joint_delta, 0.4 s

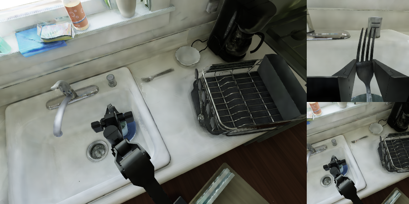R joints -3 145 63 74 22 2, 551 -92 2, 90 -42 -13, -42 -91 2, 24. Camera 150 -1 750, 34 -32 -88, -68 -73 0

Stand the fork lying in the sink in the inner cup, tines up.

R500530505535500498521
